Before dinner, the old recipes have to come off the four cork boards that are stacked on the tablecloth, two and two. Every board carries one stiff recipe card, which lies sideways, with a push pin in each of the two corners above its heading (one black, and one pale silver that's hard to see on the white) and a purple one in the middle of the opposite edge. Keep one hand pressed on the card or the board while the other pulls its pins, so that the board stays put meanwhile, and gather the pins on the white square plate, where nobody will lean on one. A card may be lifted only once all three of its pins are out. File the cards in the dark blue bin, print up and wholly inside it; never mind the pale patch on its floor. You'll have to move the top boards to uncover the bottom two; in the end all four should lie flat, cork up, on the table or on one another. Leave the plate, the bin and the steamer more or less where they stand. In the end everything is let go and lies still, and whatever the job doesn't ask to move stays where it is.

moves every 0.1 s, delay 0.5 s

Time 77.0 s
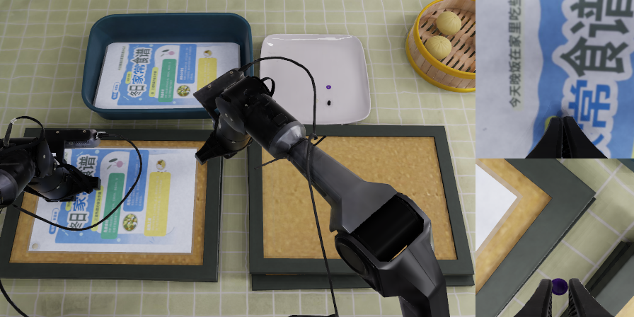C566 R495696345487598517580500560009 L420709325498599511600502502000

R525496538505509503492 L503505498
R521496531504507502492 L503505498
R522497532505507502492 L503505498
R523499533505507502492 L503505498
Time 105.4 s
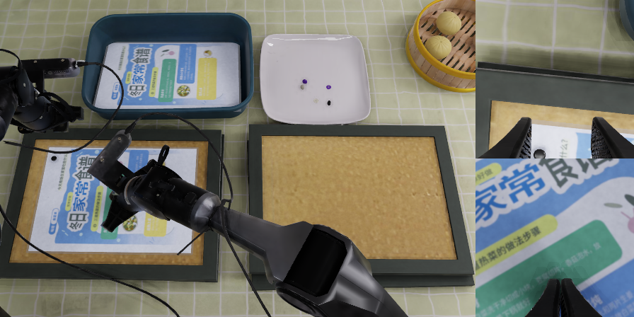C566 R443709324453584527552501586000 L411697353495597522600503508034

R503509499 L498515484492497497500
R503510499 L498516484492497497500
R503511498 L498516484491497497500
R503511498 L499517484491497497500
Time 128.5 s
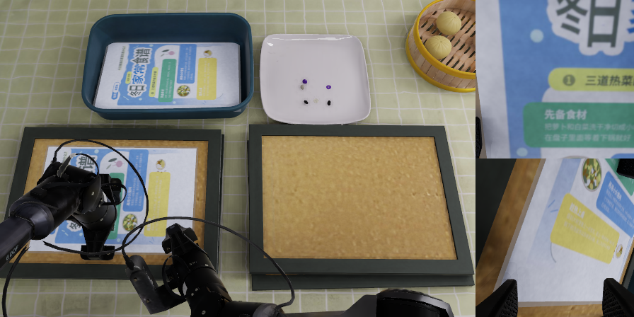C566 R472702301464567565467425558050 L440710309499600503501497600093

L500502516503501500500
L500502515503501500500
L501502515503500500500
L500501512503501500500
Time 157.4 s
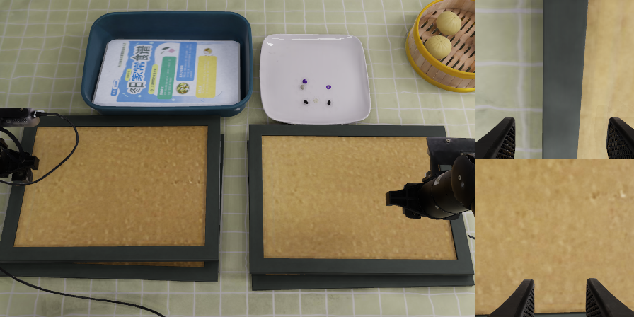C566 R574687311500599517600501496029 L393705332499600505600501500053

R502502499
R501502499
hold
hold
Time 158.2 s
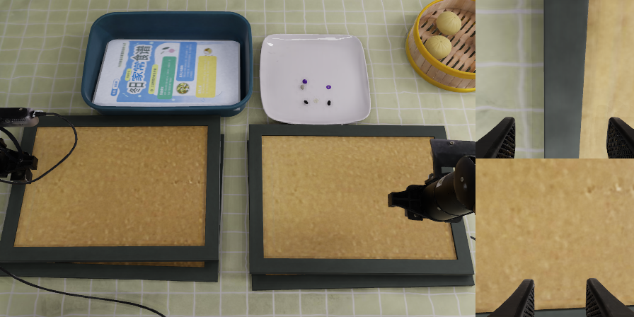C566 R575687311500599516600501494029 L393705331499600505600501501053

L501511500
L501513499
L501512500
L501510501
L501510501
L501510500
L501509500
L501509500
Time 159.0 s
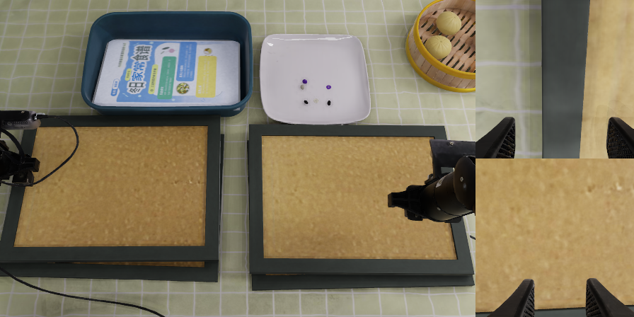C566 R575688311500599516600501494029 L393707331500600503600500501053

L501507500500501500460
L501506500500501500460
L501506500500501501460
L500506499500501501475
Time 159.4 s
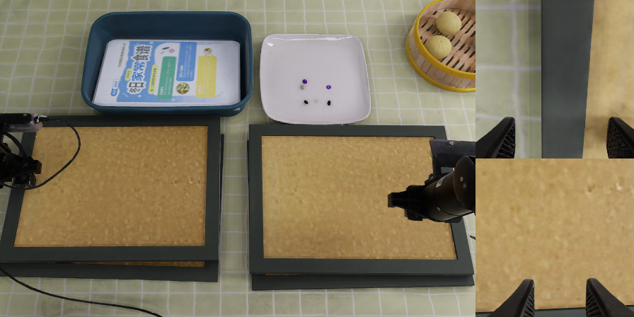C566 R575688311500599516600501495029 L393710331500600503600500501053

L500506499500501501475
L500506499500500501475
L500506499
L500506499
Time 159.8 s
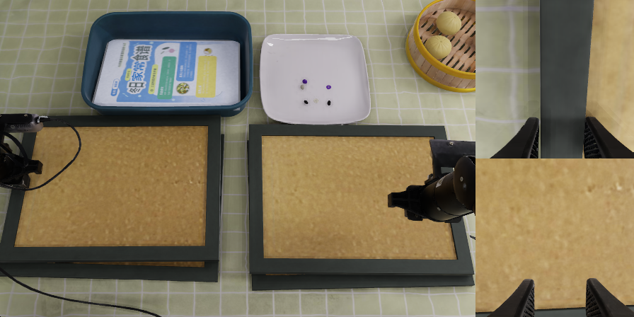C566 R575688311500599516600501495029 L393710331500600504600500501026

L500506499
L500506499
L500506499
L500506499
L500506499
L500506499
L500500496500501498490
L500494493500501495490
L503487487500501494490
L505481482500500494490
L515475478501500495490
L522472476501499495490
L534479483501499496490
L544486491501499497490
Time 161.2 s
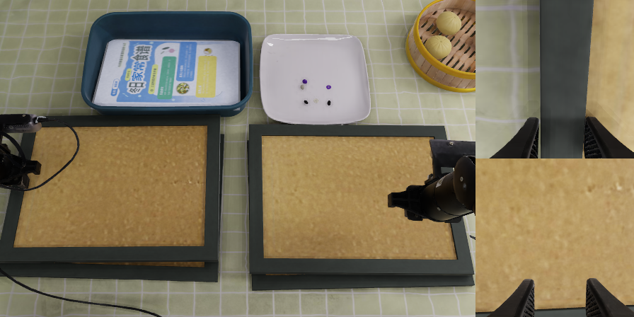C566 R575688311500599516600501495030 L392710330503600504600497500026

L548492497
L550494500
L549494502501498499490
L547494504502498499490
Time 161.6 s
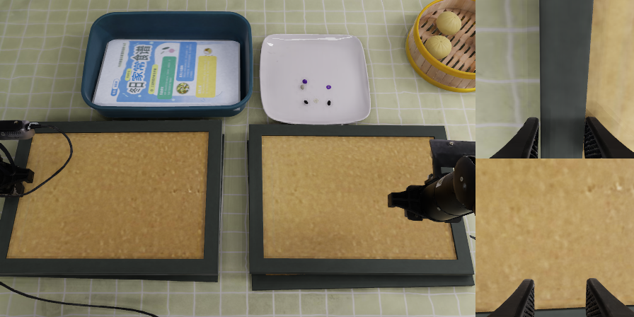C566 R575688311500599516600501495030 L395703323506600504600494499026

L547494505503498499490
L546495504503498500490
L545495504503498500490
L546494504503498500490
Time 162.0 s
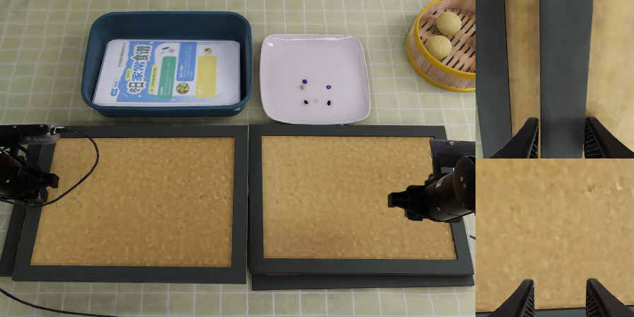C566 R575688311500599516600501495030 L410702321507600502600493498026

L546494505504498500490
L545494506504498499490
L546493507504498499490
L547493508504498499490
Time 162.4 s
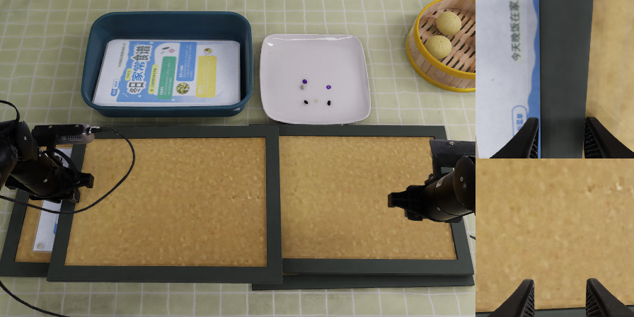C566 R575688311500599516600501495030 L425703321507600500600493499026

L547493509505498499490
L547493508505499499490
L548493508505499499490
L547493509505499498490
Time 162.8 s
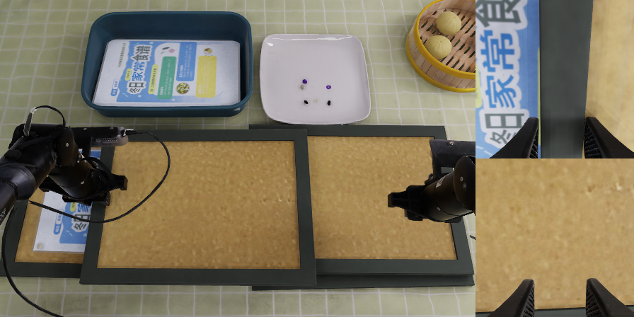C566 R575688311500599516600501495030 L438703320506600499600494499026

L548492509505498498490
L549492508505498498490
L549491507505499498490
L550491506504499497490
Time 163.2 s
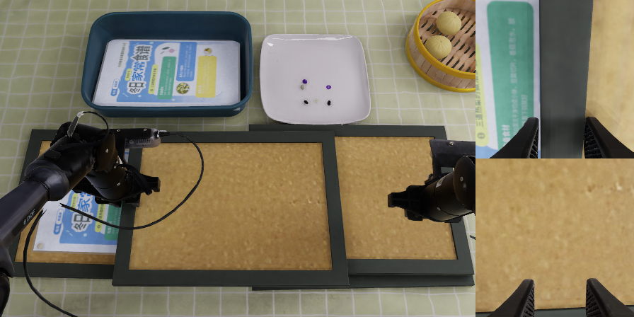C566 R575688311500599516600501495030 L452703320505600499600495499026

L550491506504499497490
L550490506505499497490
L551490506505499497490
L551490505505499497490
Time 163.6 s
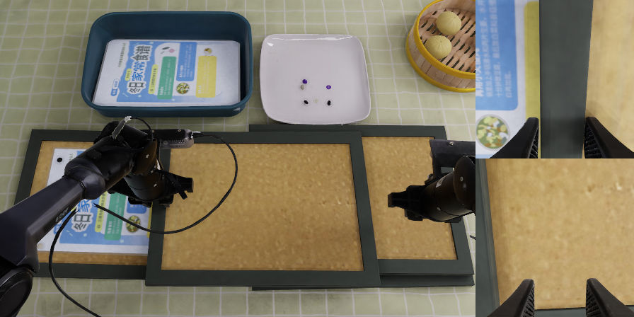C566 R575688311500599516600501495030 L466704320504600500600496499026

L550490505504499497490
L551489504504499496490
L549489504504500496490
L544489503504500496490
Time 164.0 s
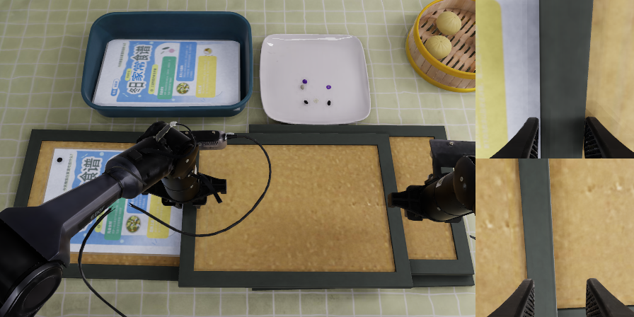C566 R575688311500599516600501495030 L480704319503600500600497500026

L536489503504500496490
L529492503504500497490
L525494503504500498490
L522496503504500499490
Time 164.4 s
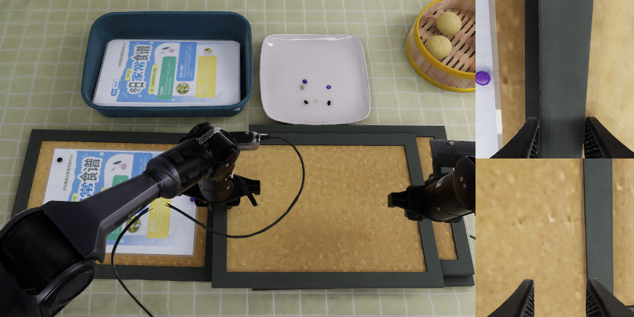C566 R575688311500599516600501495030 L494704319503600500600497500026

L520497502504500499490
L518498501504500499490
L514498501503501499490
L510500501503501501490
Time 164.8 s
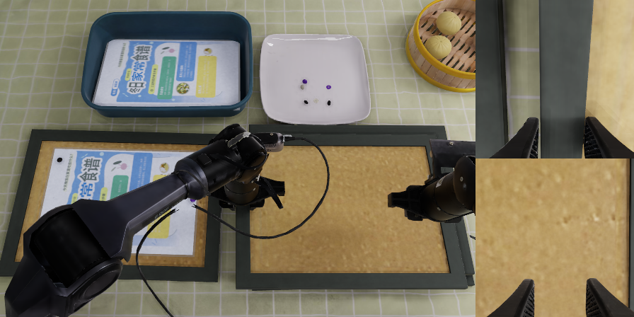C566 R575688311500599516600501495030 L503704319503600501600497500026

L507503501503501503490
L506506501503501504490
L505507500502501504490
L503506499502500503490
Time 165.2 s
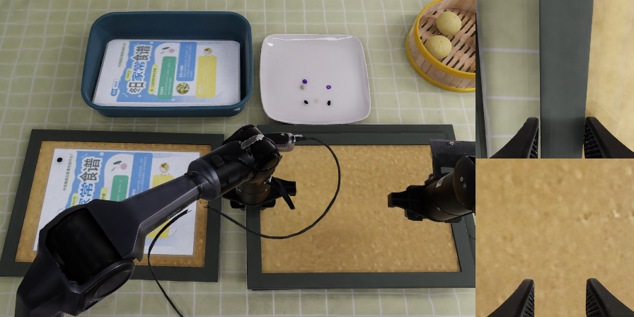C566 R575688311500599516600501495030 L507705319504600501600496501026

L502505499502500503490
L502505499501500502525
L502505498501500502525
L502505498501500502521
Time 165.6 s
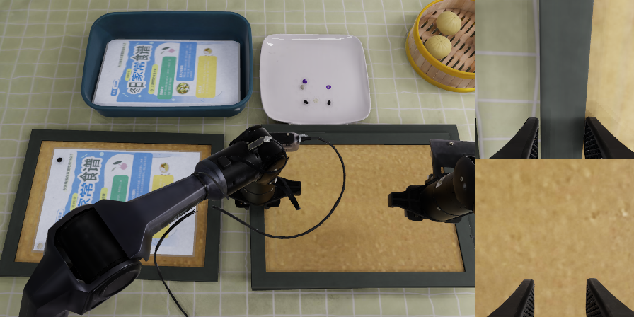C566 R575688311500599516600501495030 L508705320502600503600498500026

L501504499
L501504499
L500503499
L500503499
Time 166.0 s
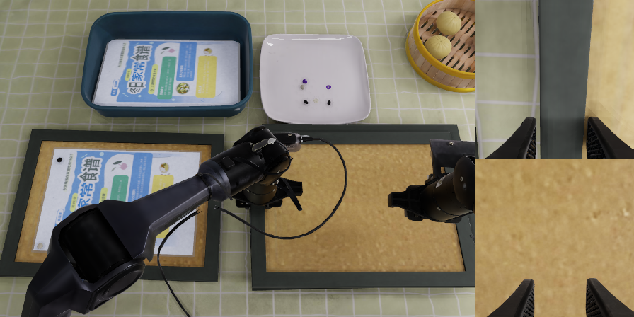C566 R575688311500599516600501495030 L509705320500600503600500501046

L500503499
L500503499
L500503499
L500502499
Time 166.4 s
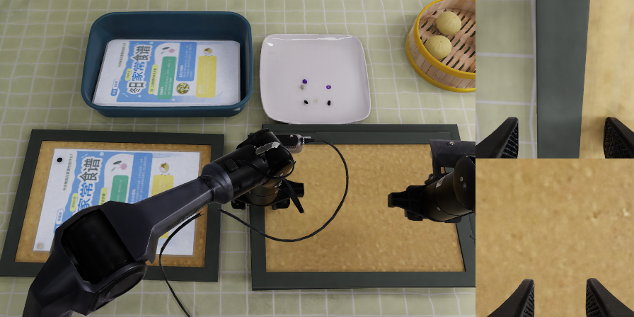C566 R575688311500599516600501495030 L509705319500600504600500501049

L500503499
L500503499
L500502499
L500502499
L500494500501500499500
L500486500
L494480502502499498500
L488474505502497497500
R493499507500497500500 L475477512502494497493
R486498514500494500500 L464481517502492497493
R481497520500492500500 L457487520501491498495
R474495525501490500500 L456489518501491497492
R468495528501489500500 L458489516502491497493
R464495530501488500500 L458489514503491496500
R473496522501492500500 L470489510503493496500
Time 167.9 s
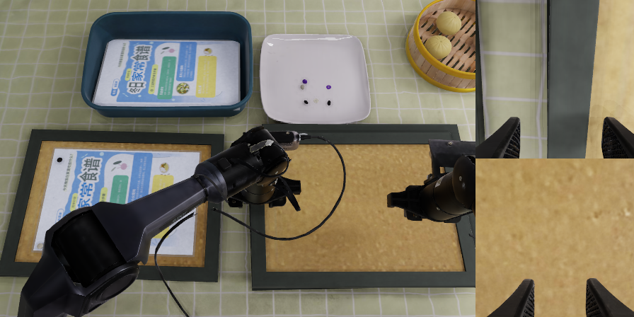C566 R573688311500599515600501497030 L504703321500600505600500505043

R472497519501492500500 L470490508503493496493
R468498519500491500500 L467490507503492496493
R461499522500489500500 L461491506503491496495
R470499517501492500500 L469490507502493496500
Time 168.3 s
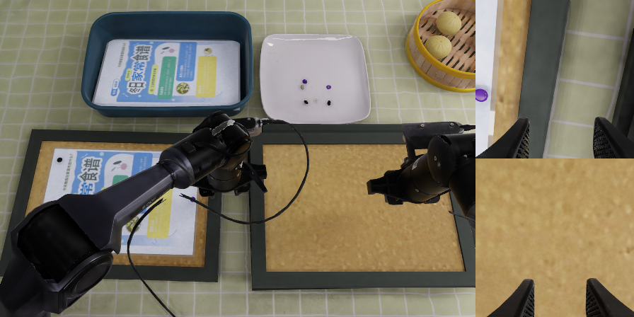C566 R564688320498599514600501510030 L489703326498600504599501515037

R469500514501492501500 L469491504503493497493
R465500514501491501500 L466492502503492497493
R458501516501490500500 L461493500503490497500
R467500512501492501500 L469492502503492497500
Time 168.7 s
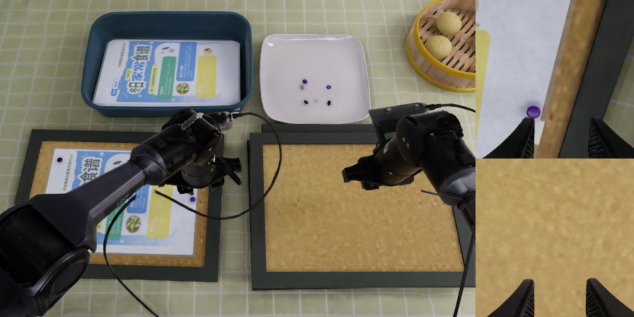C566 R555689326497599513598500521030 L479704327499600504597500523030

R467501509501493501500 L470493499503492496492
R464502508501492500500 L468494496503492496492
R457503509500490501500 L462495493503490497500
R465501506501492501500 L470493496504492497500
